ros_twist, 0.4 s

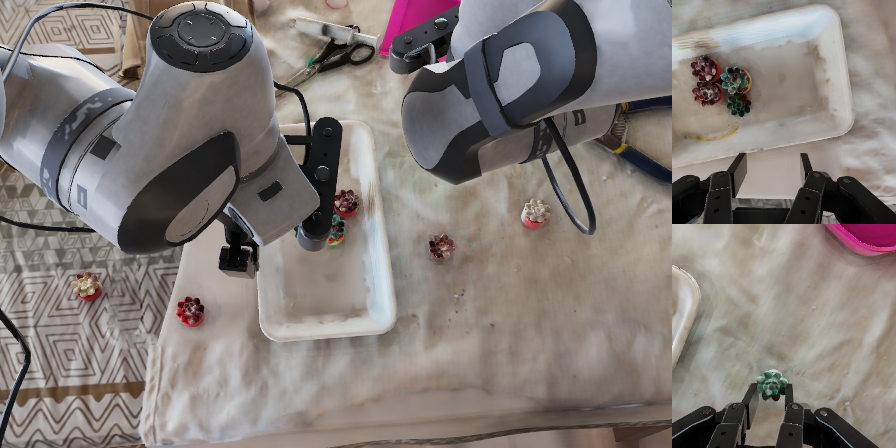R 449 -205 32, 2 0 -100, 45 -89 1, 29. L 342 42 76, -2 -2 -100, -98 19 2, 55. Camera 17 -6 849, 40 -5 -92, -8 -100 2

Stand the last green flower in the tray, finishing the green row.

right_twist: {linear: {x: -0.080, y: 0.082, z: 0.073}, angular: {x: 0.00, y: 0.00, z: 0.41}}
right_gripper: {position: 0.018}
left_twist: {linear: {x: -0.054, y: 0.092, z: 0.001}, angular: {x: 0.00, y: 0.00, z: -0.46}}
left_gripper: {position: 0.054}
